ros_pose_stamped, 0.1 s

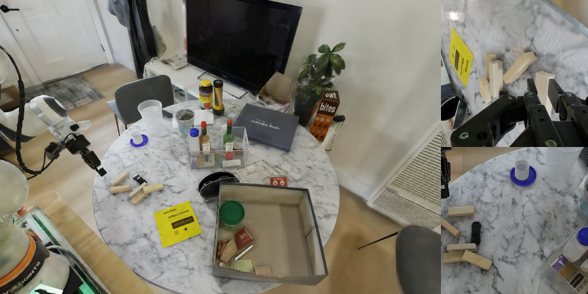R 296 233 58, 0 -74 -67, 0 67 -74, 20. Camera 135 -456 736, 58 41 -70, 59 -81 1
pose: {position: {x: 0.2956, y: 0.2333, z: 0.0577}, orientation: {x: -0.002, y: -0.913, z: 0.407, w: 0.001}}
gripper: {position: 0.0203}

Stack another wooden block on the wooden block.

pose: {position: {x: 0.2958, y: 0.2329, z: 0.0565}, orientation: {x: -0.002, y: -0.914, z: 0.406, w: 0.001}}
gripper: {position: 0.0211}
